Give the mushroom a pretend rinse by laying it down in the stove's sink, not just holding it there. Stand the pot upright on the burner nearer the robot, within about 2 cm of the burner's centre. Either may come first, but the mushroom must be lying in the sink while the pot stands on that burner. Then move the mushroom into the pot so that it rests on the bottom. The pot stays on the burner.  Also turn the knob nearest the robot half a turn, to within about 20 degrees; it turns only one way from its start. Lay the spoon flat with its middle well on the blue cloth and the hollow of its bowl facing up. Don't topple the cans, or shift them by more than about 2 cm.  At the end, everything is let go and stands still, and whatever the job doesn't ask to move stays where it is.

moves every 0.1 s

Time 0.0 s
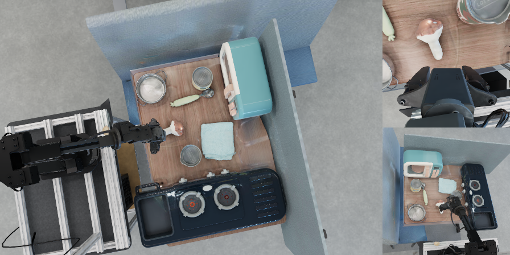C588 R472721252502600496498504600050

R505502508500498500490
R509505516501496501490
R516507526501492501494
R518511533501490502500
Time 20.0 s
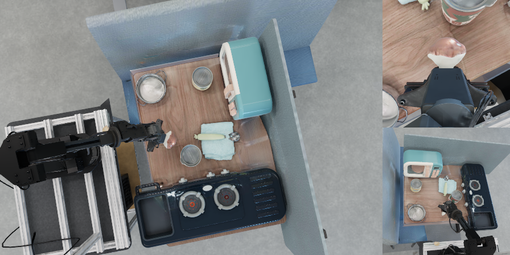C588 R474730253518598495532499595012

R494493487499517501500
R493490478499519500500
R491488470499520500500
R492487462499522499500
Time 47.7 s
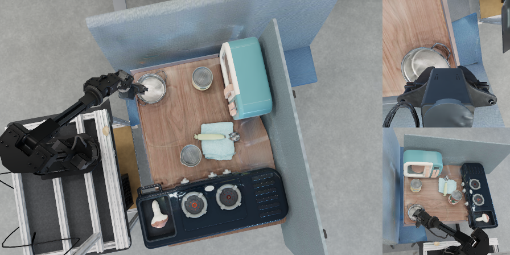C588 R456728290514599501599486496035

R496505510
R497505509
R496504510
R496504510
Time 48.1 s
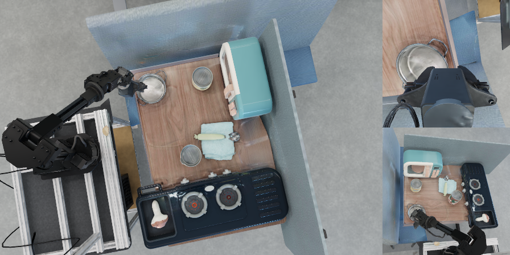C588 R455729291513599500599487496035

R497503508
R499502506
R499501504
R499500504
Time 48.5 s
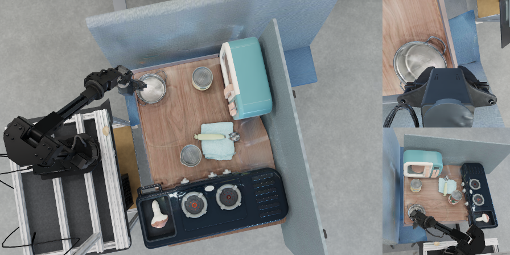C588 R454730292513599500599487496035

R499500504
R499500504
R500501503
hold
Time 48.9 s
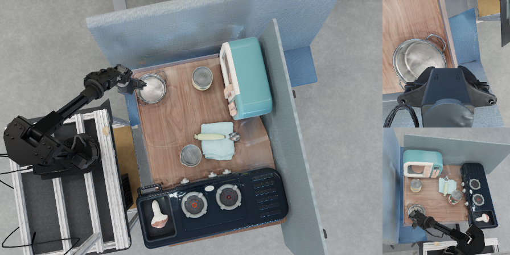C588 R454730293513599500599487497035

hold
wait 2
R503509500500503500500
R505517500500506500500
R505522499499505501500
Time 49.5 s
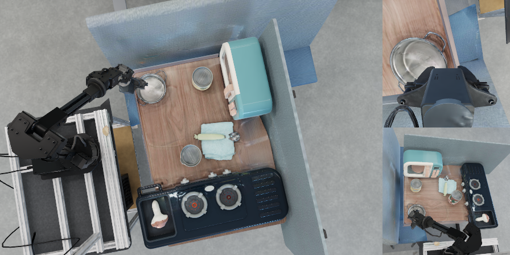C588 R455733294514599501599486494035

R503522497
R503514496
R502508496
R502507497
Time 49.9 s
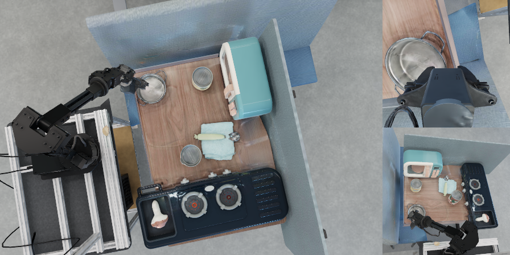C588 R455736295514599501599487493035

R502506498500501500465
R501507498499501500465
R502507496498501501479
R502509489496502502494
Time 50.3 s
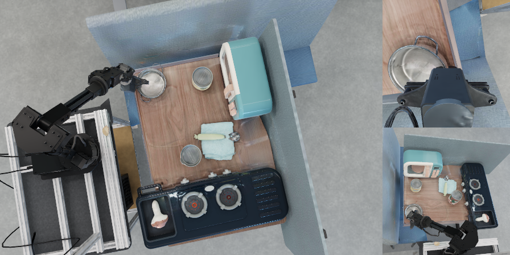C588 R456735297515599503599485494007

R501506491497502502494
R500505494498501501494
R500499493
R500493494
R500486494
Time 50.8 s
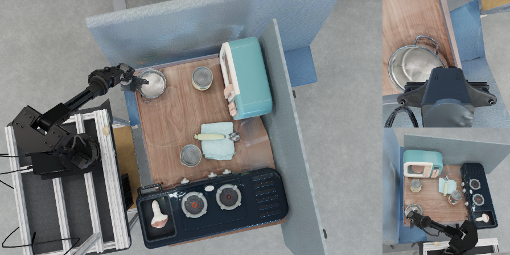C588 R456735296515599503599485494007

R501479494
R501484496
R502490499
R502496498
